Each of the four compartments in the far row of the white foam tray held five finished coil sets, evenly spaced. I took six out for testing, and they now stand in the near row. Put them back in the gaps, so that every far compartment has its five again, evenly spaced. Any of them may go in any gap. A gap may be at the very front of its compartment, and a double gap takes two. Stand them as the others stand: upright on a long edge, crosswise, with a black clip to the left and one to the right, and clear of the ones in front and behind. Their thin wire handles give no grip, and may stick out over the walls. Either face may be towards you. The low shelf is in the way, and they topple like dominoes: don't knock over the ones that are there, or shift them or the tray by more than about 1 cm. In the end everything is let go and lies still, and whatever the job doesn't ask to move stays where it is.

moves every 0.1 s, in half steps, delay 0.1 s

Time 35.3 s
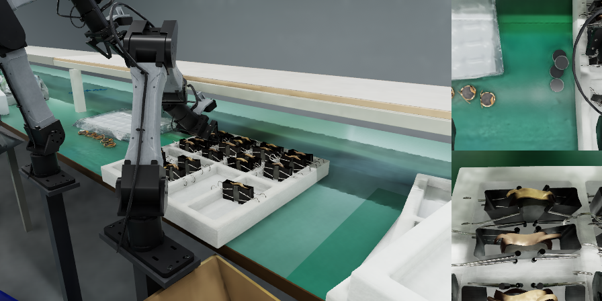C520 R484584510551561561576502435095 L419522514538585537575494434098

hold
hold
hold
hold
R488496473498504498500
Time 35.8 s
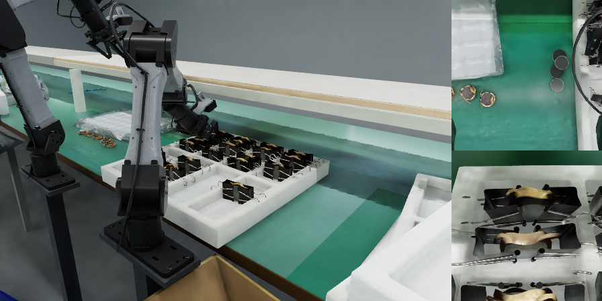C520 R484584510551562560576502435097 L419522514538585537575494434098

R476494448496508496500
R464478429496508496500
R450450428502506496500
R440424427506504498500
R438410423508506499500
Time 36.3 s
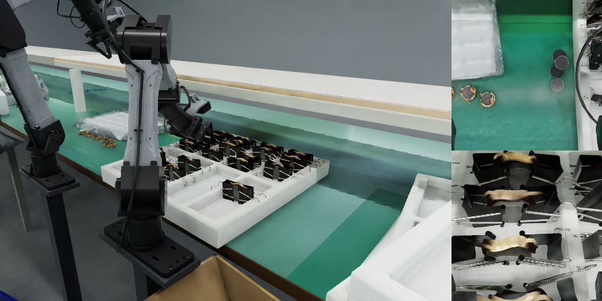C520 R479583500552565556575497434098 L419522514538585537575494434098

R438432421508506499500
R440458423508506501500
R450486426504506500500
R452496426500508502500
R450492424502508502500
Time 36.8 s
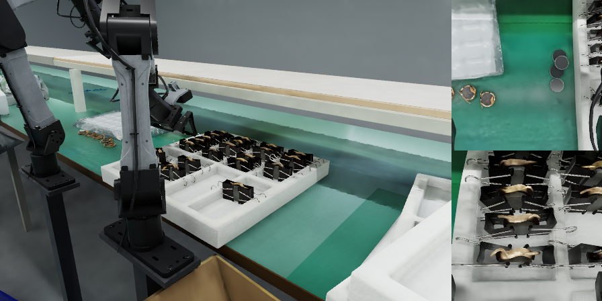C520 R465573485551566555576496435098 L419522514538585537575494434098

R462488445506506502500
R466490449508506503500
R468494443504506500500
R463500437
R462498443504506500500
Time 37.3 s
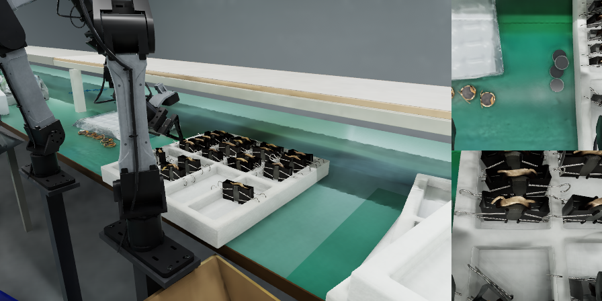C520 R457573476550568554576497435098 L419522514538585537575494434098

R472498450506506500500
R476500454508506501500
R481500458508506499500
R483500461506506498500
R487500467506504498500
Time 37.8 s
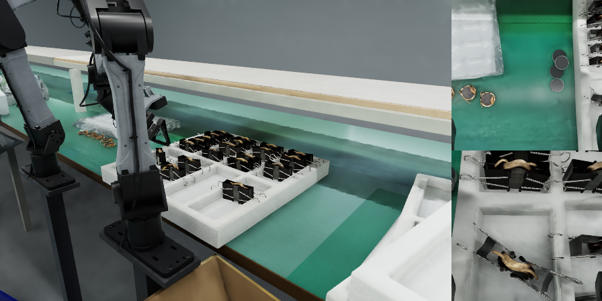C520 R450574468549569553575498434098 L419522514538585537575494434098

R488498471
R490504473502502498500
R492510475498500498500
R496510478
R494510479
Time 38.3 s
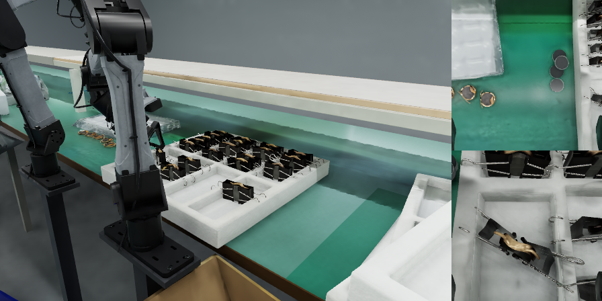C520 R447575466548570553575499434098 L419522514538585537575494434098

R492510477498500500500
R489502489502500502500
R486494501508500505500
R486494501506500502500
R488496499506500502500
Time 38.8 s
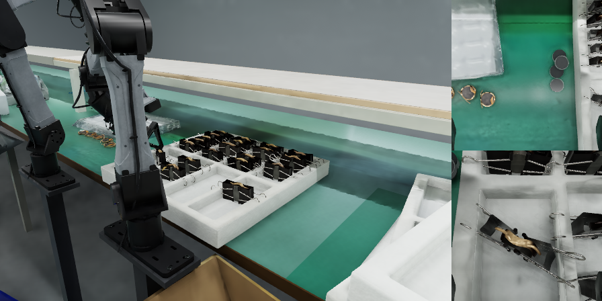C520 R446575466548570553575499434098 L419522514538585537575494434098

R488496497
R490496497
R490496497
R490496497
R492496497
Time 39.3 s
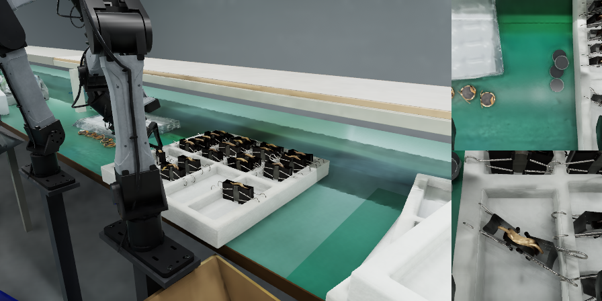C520 R445575466548570554575500434098 L419522514538585537575494434098

R496496498
hold
R502496498
R504498498
R504498498
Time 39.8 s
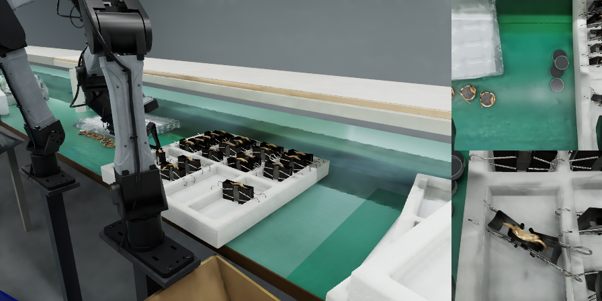C520 R444575466547569555575502434098 L419522514538585537575494434098

R504498498
R504500498
R504502496
R504502496
R502502498
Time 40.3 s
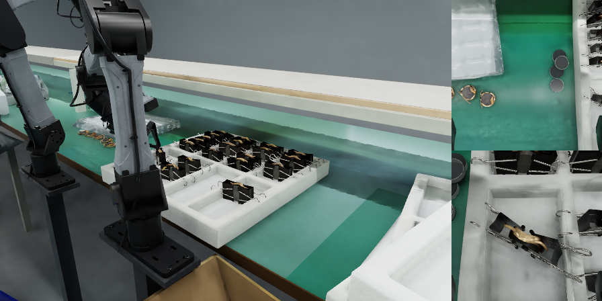C520 R444574466547569555575502434098 L419522514538585537575494434098

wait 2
R511490517502506500500
R521480536504514502500
R525484540504524502500
R527494542504532502500
R522512530502534502500
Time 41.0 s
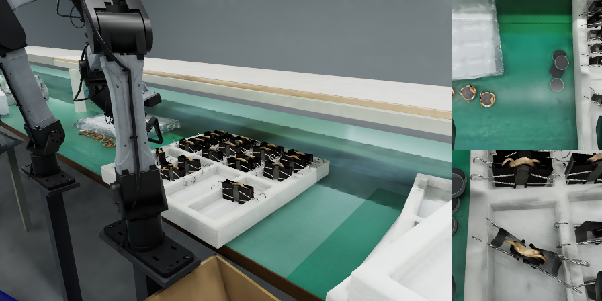C520 R446571469550568553571503429098 L419522514538585537575494434098

R520514528504536504500
R520510528506536504500
R520508528506536502500
R518510526506534502500
R518514526506534502500
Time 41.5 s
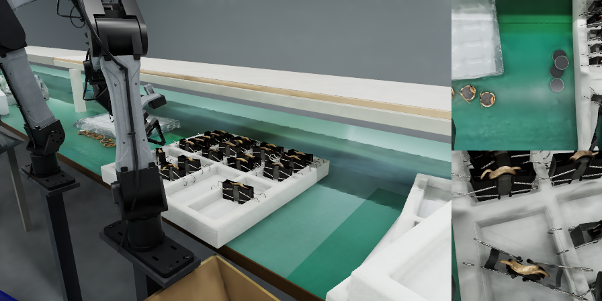C520 R449573472559569542556502417098 L419522514538585537575494434098

R518516524504532502500
R518516524504530502500
R516520521504526502500
R514522521504524502500
R515532511500518500500
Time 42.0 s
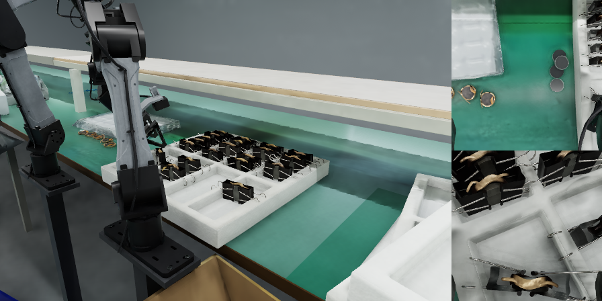C520 R451575475565569533542504409098 L419522514538585537575494434098

R516538505498514500500
R518538499496510498500
R518538495494508498500
R513540493494506498500
R506538494494504498500
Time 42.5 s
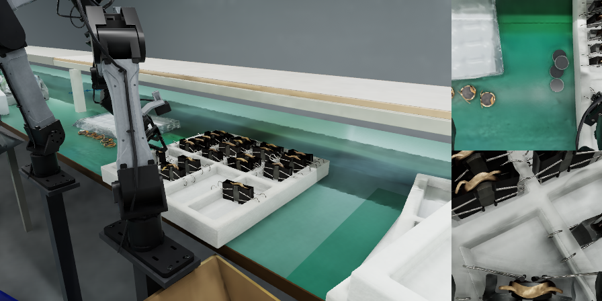C520 R452579475566569530538504407098 L419522514538585537575494434098

R500536496494502498500
R498532496494500498500
R500534496494500498500
R502536496494502498500
R502532496492502497500
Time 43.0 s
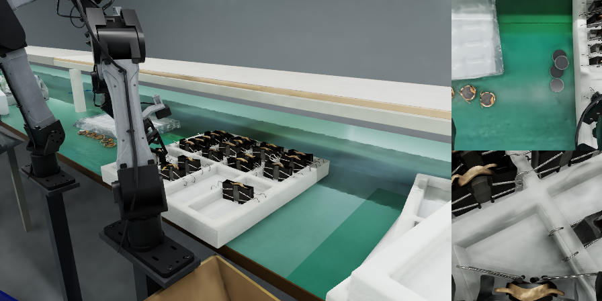C520 R452581475566569530537505407098 L419522514538585537575494434098

R502528496492500497500
R502524496494500498500
R502524496494500498500
R502522496494500498500
R502520498494502498500
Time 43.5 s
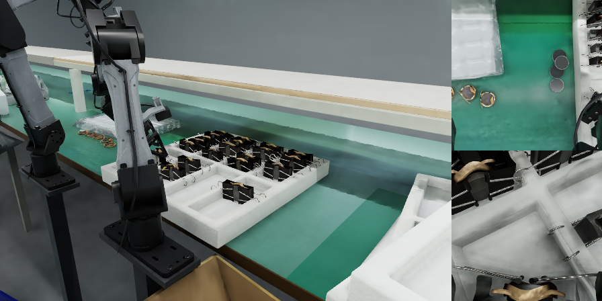C520 R452583475566569530537504407098 L419522514538585537575494434098

R502518498494500498500
R500512500
hold
hold
hold
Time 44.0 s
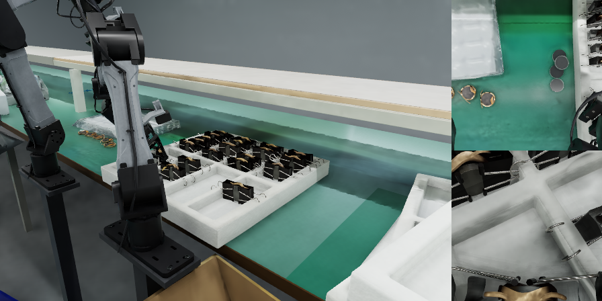C520 R452585474567569528537501407098 L419522514538585537575494434098

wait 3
R500498502500500500460
R500498502500500500460
R500498502502500500469
R500498504502500500487
R500498502502500500490
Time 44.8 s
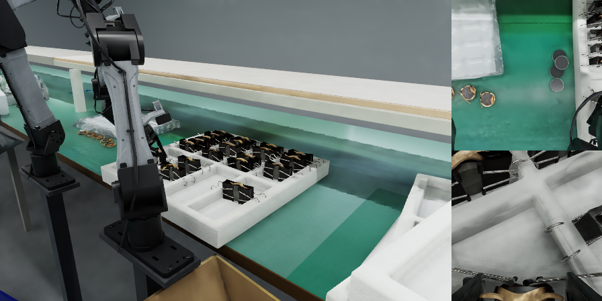C520 R452585474567569527537501407056 L419522514538585537575494434098

R500498502502500500490
R500498502500500500491
R495460512506500502490
R490422521514500505490
R516392521512498505490
R543374513508496503490
R570398508504484498490
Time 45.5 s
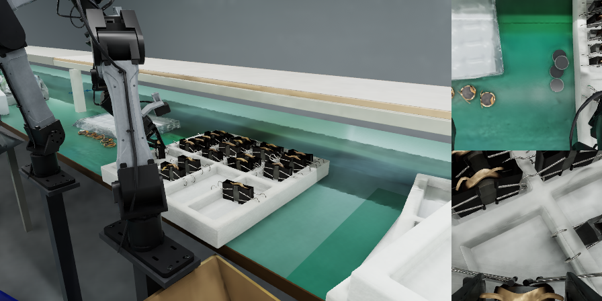C520 R452577476567569529538502407056 L419522514538585537575494434098

R590434505502476494490
R583470493495472490490
R575494486487462487490
R569500493491452491490
R577494496493446491490
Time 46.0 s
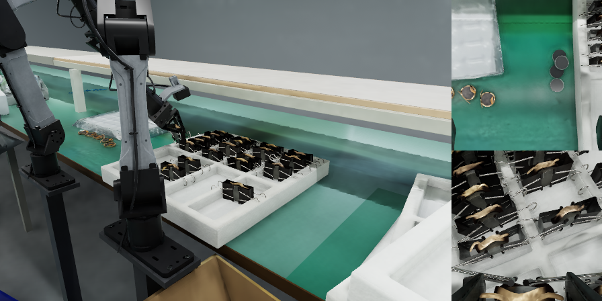C520 R468569480562565544551509415056 L419522514538585537575494434098

R581490496491444489490
R578494498491446487490
R574500500489448487490
R544504496489460491490
R536520499486468497490
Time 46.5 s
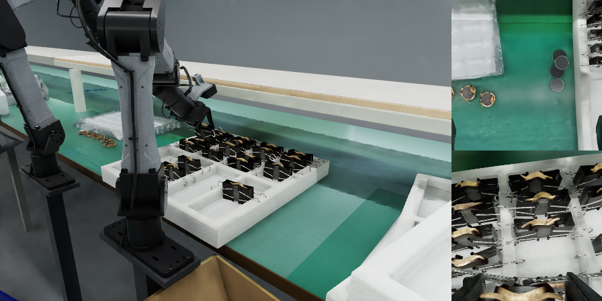C520 R486567482555560558569506428055 L419522514538585537575494434098

R540532505490476501490
R534526503492482501490
R529522512494486504490
R524508530500486506490
R524514532501490508490
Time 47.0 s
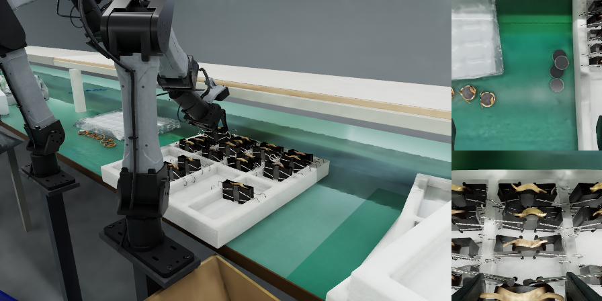C520 R495570484551561560575502434055 L419522514538585537575494434098

R518516530501492508490
R504522522503494510490
R501524518503498512490
R501520514503498512490
R501518514503500512490
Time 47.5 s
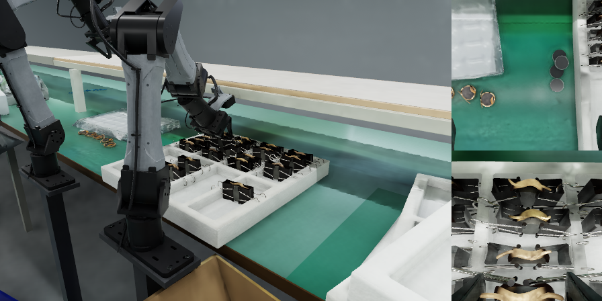C520 R497577487548565559576502435055 L419522514538585537575494434098

R503512514505500512490
R503508514505500512490
R497512508503498510490
R490514503501496510490
R486518499499496510490
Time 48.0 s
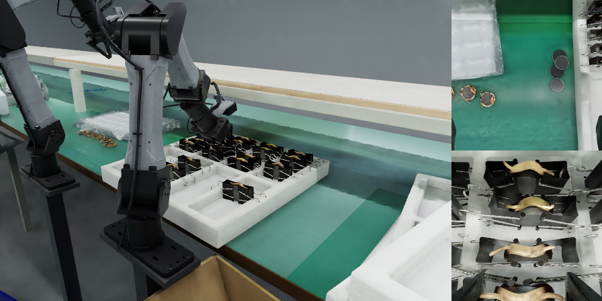C520 R498581487546568557576503435055 L419522514538585537575494434098

R484520495499496510490
R483524493497496508490
R483526491497496508490
R485526489495496508490
R491520487496498506490
